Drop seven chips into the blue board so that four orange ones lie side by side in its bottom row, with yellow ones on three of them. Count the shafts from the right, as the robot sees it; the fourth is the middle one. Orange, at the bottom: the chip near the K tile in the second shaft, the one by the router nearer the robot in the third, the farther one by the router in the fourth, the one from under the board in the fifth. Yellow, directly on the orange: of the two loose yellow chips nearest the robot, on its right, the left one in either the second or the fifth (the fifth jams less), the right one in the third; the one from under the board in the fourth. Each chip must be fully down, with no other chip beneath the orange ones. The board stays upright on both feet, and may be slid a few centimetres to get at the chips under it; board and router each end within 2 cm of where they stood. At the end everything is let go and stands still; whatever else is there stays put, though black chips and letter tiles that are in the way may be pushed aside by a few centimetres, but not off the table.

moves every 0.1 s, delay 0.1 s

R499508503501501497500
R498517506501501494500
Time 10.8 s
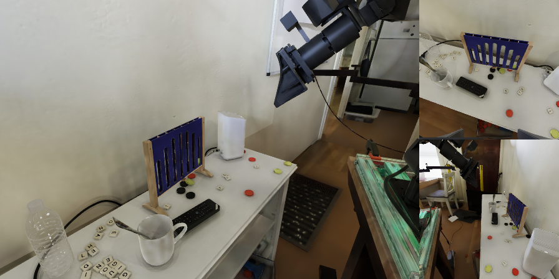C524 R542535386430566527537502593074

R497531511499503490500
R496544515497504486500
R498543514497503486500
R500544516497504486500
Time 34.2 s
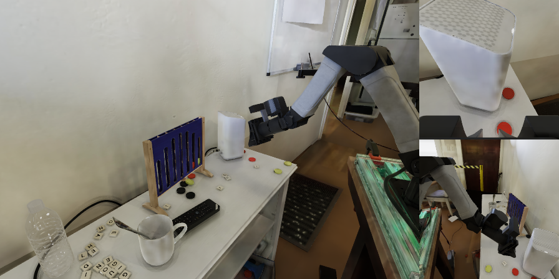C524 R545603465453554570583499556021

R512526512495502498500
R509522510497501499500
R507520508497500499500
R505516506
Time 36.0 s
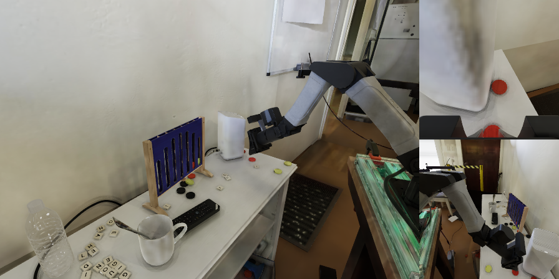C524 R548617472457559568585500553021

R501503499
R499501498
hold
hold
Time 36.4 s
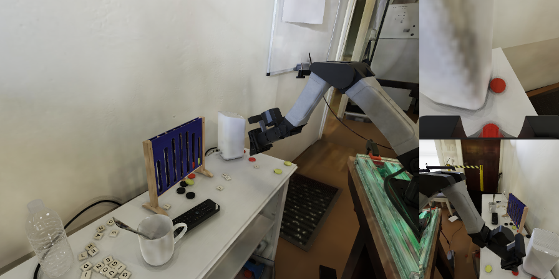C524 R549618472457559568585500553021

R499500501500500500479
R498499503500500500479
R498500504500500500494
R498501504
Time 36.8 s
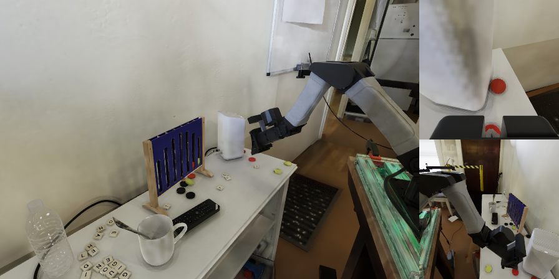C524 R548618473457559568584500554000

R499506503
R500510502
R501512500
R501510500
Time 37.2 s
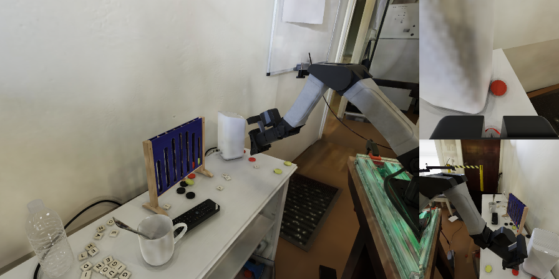C524 R548620473457560568584500554000

R500505501
R500503502
R500504502
R500503502
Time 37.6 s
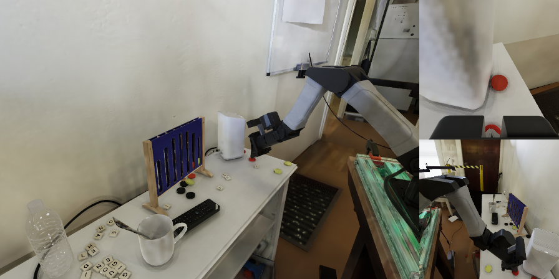C524 R548622473457560567584500554000

R501504500
R502505498
R503506498
R503506497
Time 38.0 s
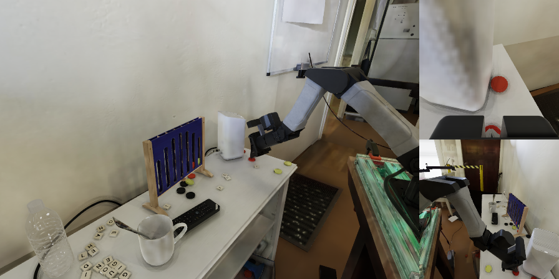C524 R548622473457559568584500554000

R503506497
R503506497
R503505497
R503505497
R503505497
R504505497
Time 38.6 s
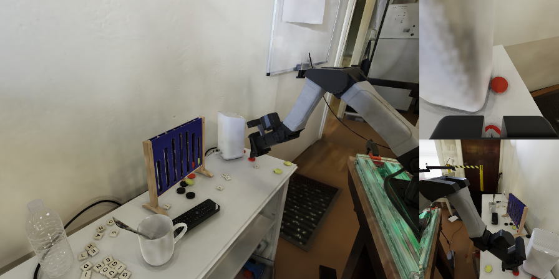C524 R548622473456559568584500554000

R503505496
R504505496
R503505496
R503505496
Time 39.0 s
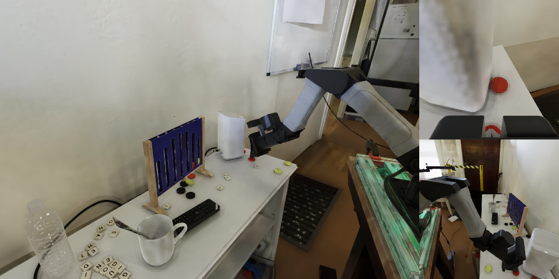C524 R548622473456558569584500554000

R503505497
R503505497
R503504497
R503504497
R503504497
R503504497
R503504497
R504505496497503499500
R506507494496505498500
R514507490493508496500
R521506487491510495500
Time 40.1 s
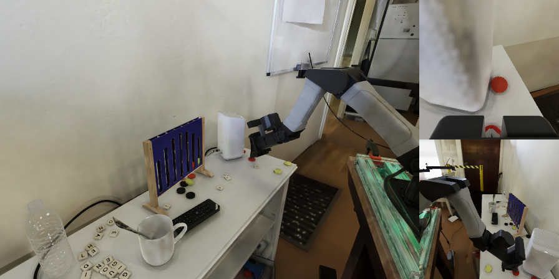C524 R548623473457558569585500553000

R531506484487511492500
R538506483485512491500
R542506484484512491500
R543506484484513491500
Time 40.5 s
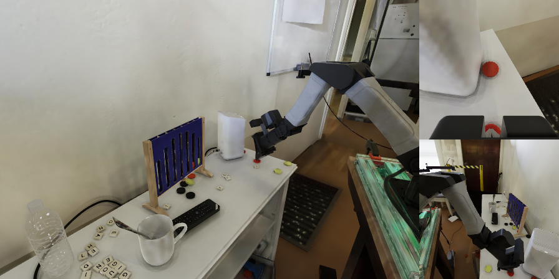C524 R555623469465570563588501547000

R539506484484513491500
R535506486484513491500
R528506490485512492500
R524506492485512492500
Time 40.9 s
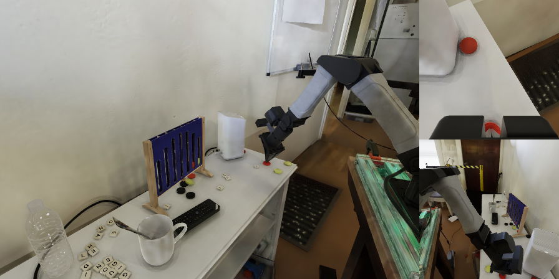C524 R564623463477583551592503538000

R516500499492510494500
R507494506499507497500
R500486513504505499500
R497477517507504500500
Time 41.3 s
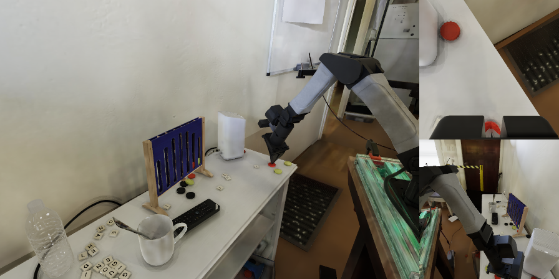C524 R569623461484589543595502532000

R494467520509503501500
R493458523511503501500
R491452525512502502500
R488446529514502504500
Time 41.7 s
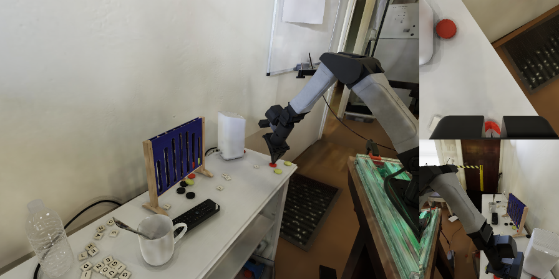C524 R570623460486589543595501530000

R486448527511501504514
R487452523507501503507
R487458521502501501510
R484460524500501502500
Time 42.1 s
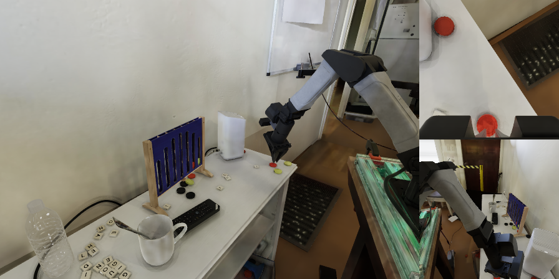C524 R571620459489591540595499530012

R483465525498501502516
R485477519494501501507
R488486513491502500514
R487489511491502500508
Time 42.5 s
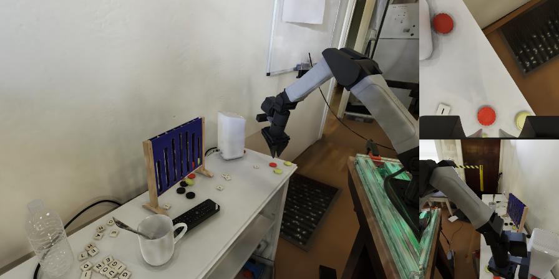C524 R572615458496597525595497530024

R485485517497501503505
R484483518499501504507
R485482516496501503509
R486484516497501503505
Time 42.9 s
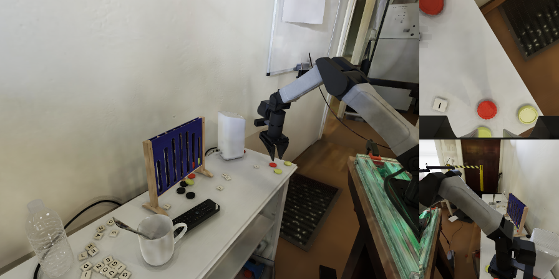C524 R572616456501600509595497530037

R486487516499501503504
R487487514498501502505
R486486515500501503505
R486487518503501504500
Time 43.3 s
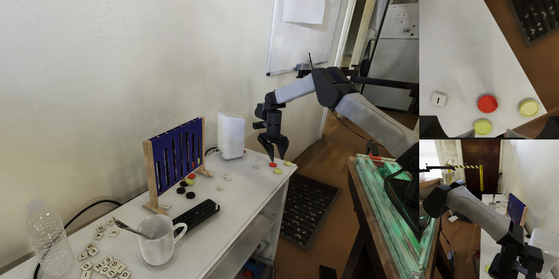C524 R572617455504600497595497530043

R487485517505501505500
R488484518507501505500
R488484517507501505500
R488484517507501505500
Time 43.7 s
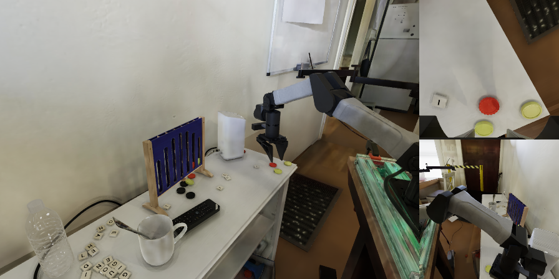C524 R572617455505600494595498530044

R488484517507501505500
R490486514506501504500
R494490508504501502500
R496492505503501501500
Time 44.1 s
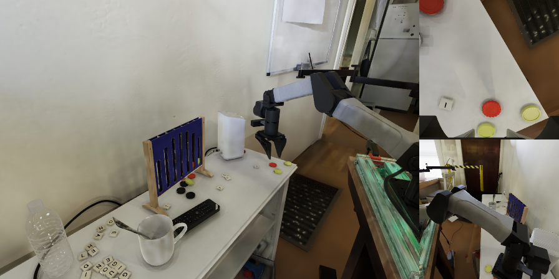C524 R570615458502600497596499529044

R497493504
R497493504
R497494504
R498494503
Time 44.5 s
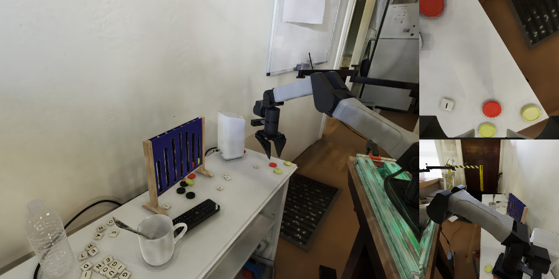C524 R569615458501600498596499529044

R498495502
R498495502
R499495501
R499495501
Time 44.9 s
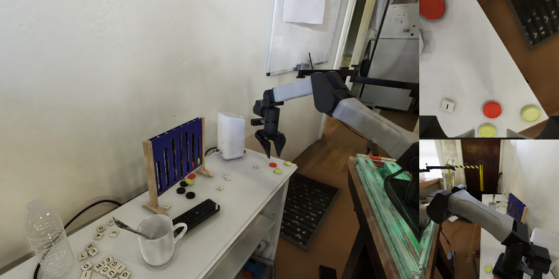C524 R569615458501600499596499528044

R500496501
hold
hold
R501502498
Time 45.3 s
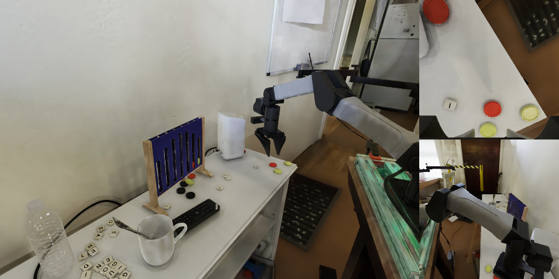C524 R569613459500600500596500528044

R501503498
R501503498
R501502498
R501502498
R501502498
R503510499
R504518501
R503523501
R504526499
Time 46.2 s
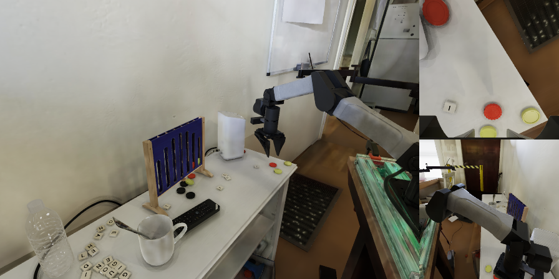C524 R568614460500600502596500528044

R506529496497500499500
R507531493495500498500
R507531492495500498500
R507532493495500497500
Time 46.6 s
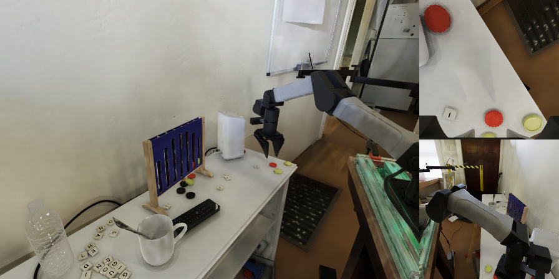C524 R568616461499600504596500528044

R508529493495500497500
R508529493495500497500
R506527495496500498500
R506525496497500499500
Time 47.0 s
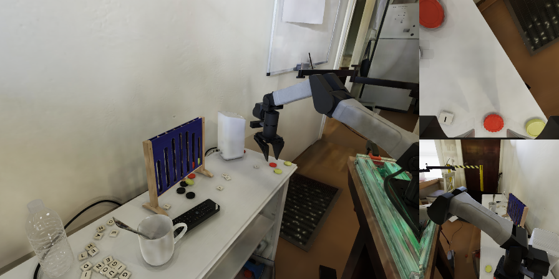C524 R568619460499600502596500528044

R505525497
R506524495497500498500
R508523493495500497500
R508523492495500497500
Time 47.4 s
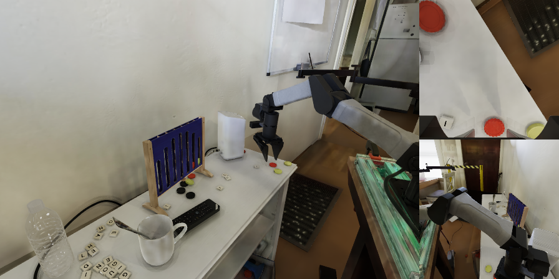C524 R568620461499600504596500528044

R507523493496500498500
R507520494496500498500
R507520493496500498500
R507518494496500498500
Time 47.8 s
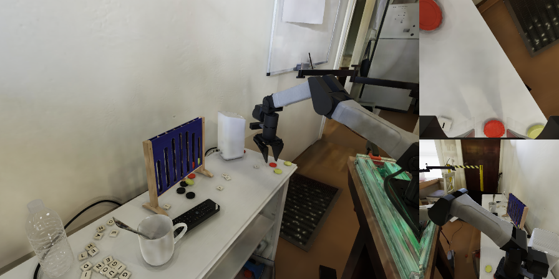C524 R568622461499600502596500528044

R505512497
R502503501
R501503501
R502503500
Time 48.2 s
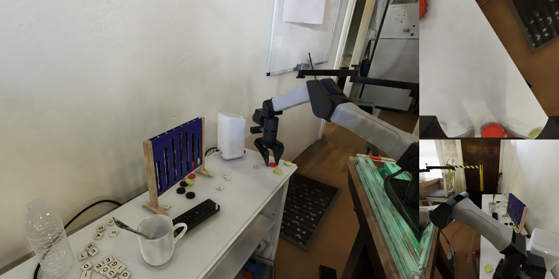C524 R569625459500600500596500528044

R502503500
R502503500500499500478
R502503500500499500478
R501503499500500500490
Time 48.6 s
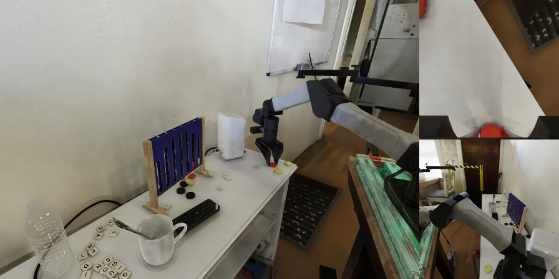C524 R569625460500600500596500528033

R501502499500500499495
R501502499500500499495
R501502499500500499495
R500497501501500500505
R498491504502500500500
R496482508504500501500
R494472512507500501500
R491459518510500502500
R488445522513500503500
R487430512515498505500
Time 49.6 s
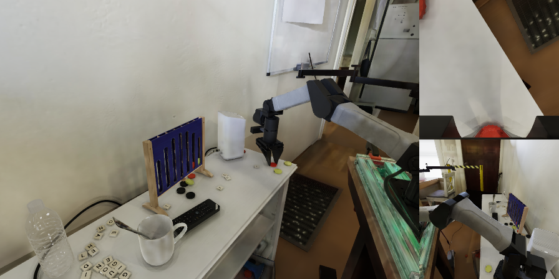C524 R570625460500600500596500529028

R485416501517496506500
R487427498514497505500
R486433483516494506500
R485441464517492506500
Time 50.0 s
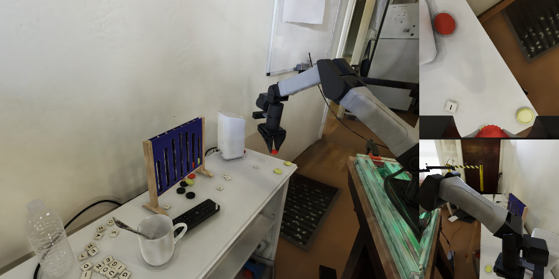C524 R569609462495599513595501530028

R487439443516489505500
R482432444520488508500
R477432450523487510500
R475437453523488511500
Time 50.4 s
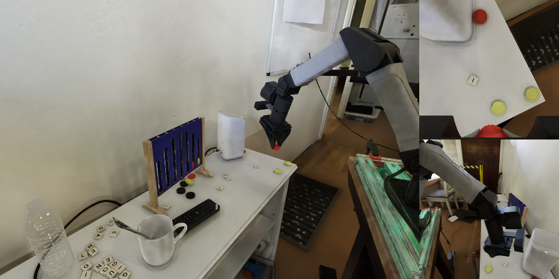C524 R565595446487595529591501540028

R473449459520489510500
R473459463518490509500
R479468472514492508500
R478470474514493509500
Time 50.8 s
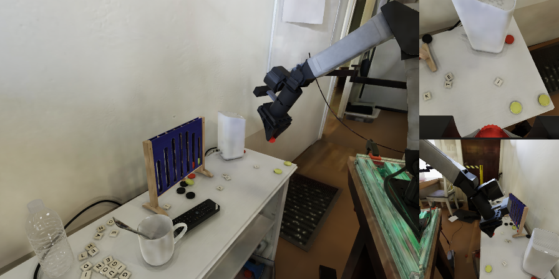C524 R555582434472585545585501553028

R473469477515492510500
R476471478513493509500
R472471478513492510500
R470471480515492512500
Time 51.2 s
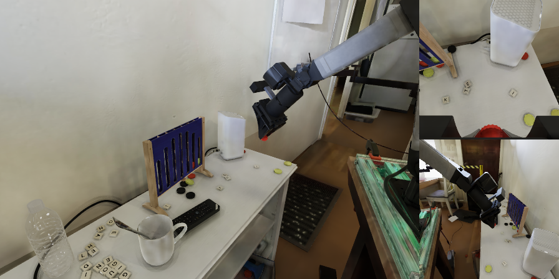C524 R546577429460575552580501560028

R474474481513493510500
R473475480512492510500
R469474483513492512500
R473476484511492511500
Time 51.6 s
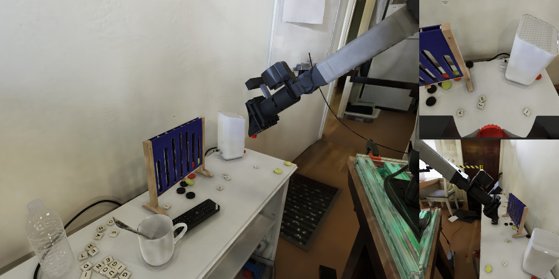C524 R535573426447562558574501567028

R472478482511492510500
R470481481511491511500
R472485482510492509500
R472492481508492508500
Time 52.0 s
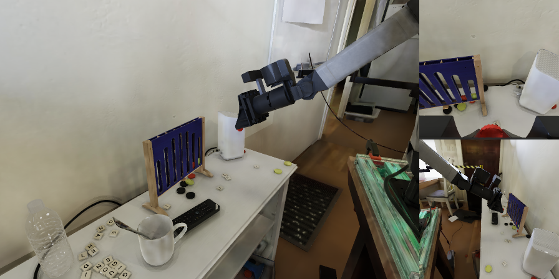C524 R523565424434545560568501573028

R469496483509492509500
R473495483508493508500
R471495484507493508500
R467492486508493510500
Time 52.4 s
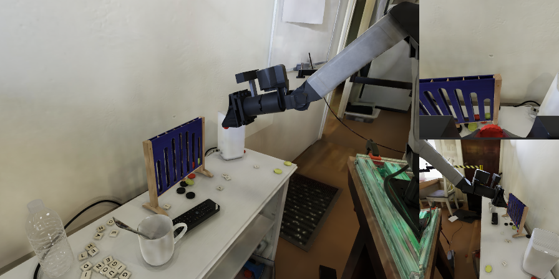C524 R513563422426532559563501578028

R467490488508493511500
R467486489507494510500
R469480492507495511500
R471476493507496511500
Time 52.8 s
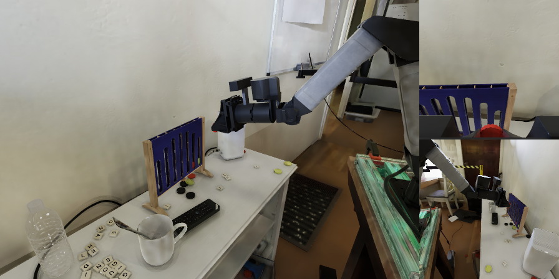C524 R504566422421521558559500581028

R475479492506496509500
R479482491504496507500
R482482491503497507500
R483480491503497507500
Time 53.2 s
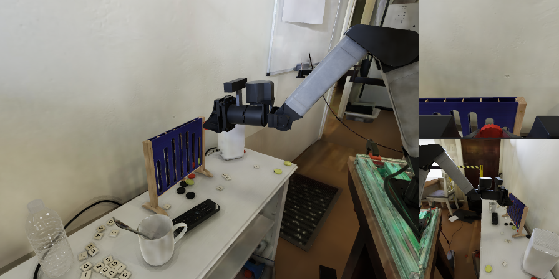C524 R497564423419511557557499582028

R483480491503497507500
R485481490503497507500
R486482490503497506500
R486482491503497506500
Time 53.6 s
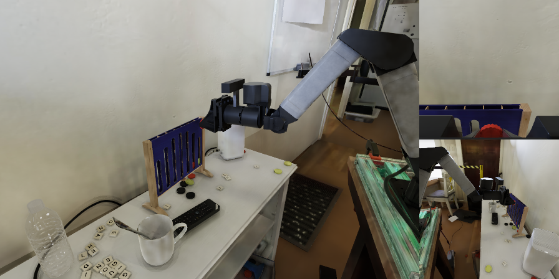C524 R494563423418506557557500582028

R488482491502498505500
R490482490502498505500
R492482489501498504500
R492483489501498504500
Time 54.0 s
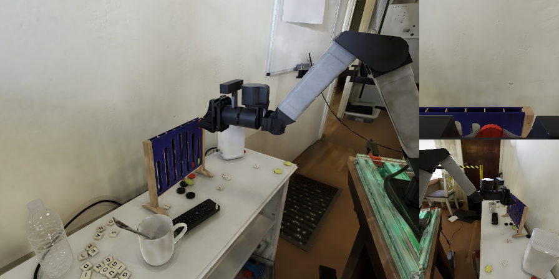C524 R493563424418505557557499582028

R493482490501498504500
R493483490501498504500
R495484492501498504500
R497486495501499503500
